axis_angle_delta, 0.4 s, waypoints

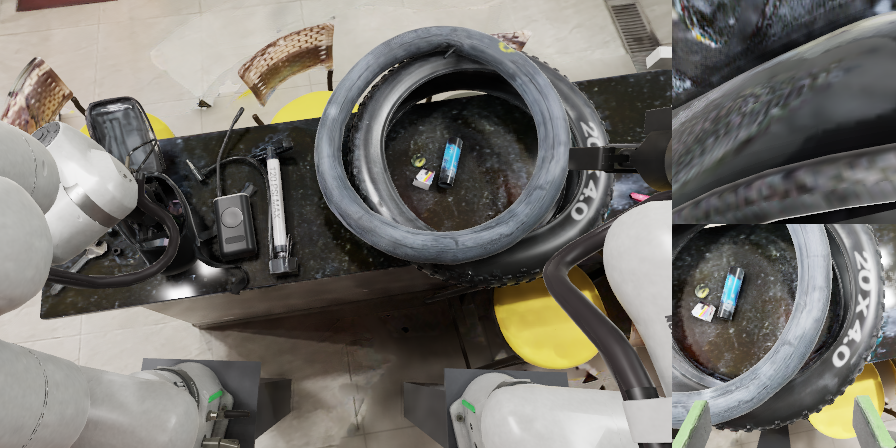R 350 -353 396, 46 -1 -89, 3 -100 2, 91. L 352 383 34, -8 -22 -97, 98 15 -11, 20. Camera 65 -4 923, 32 3 -95, 3 -100 -2

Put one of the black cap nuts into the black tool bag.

left position: -0.1 -0.1 0.2; rotation: -0.70 -0.51 0.50 0.4; gripper: 0.0
